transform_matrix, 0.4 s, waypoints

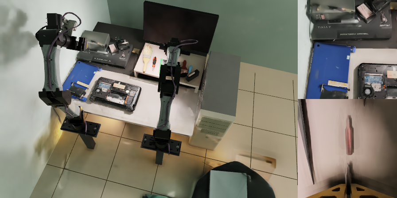R 413 -195 88, 8 2 -100, 11 -99 -2, 3. L 276 275 375, 62 -2 -78, 0 -100 2, 94. Camera -473 -274 1284, 49 12 -86, 23 -97 0
right matrix: 0.991 0.107 0.075 0.413 0.105 -0.994 0.024 -0.195 0.077 -0.016 -0.997 0.088; gripper: 0.003
left matrix: 0.782 -0.003 0.624 0.276 0.009 -1.000 -0.016 0.275 0.624 0.018 -0.781 0.375; gripper: 0.094

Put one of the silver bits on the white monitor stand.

right matrix: 0.991 0.101 0.086 0.415 0.100 -0.995 0.012 -0.195 0.086 -0.004 -0.996 0.087; gripper: 0.016
left matrix: 0.781 -0.003 0.624 0.276 0.008 -1.000 -0.016 0.275 0.624 0.017 -0.781 0.375
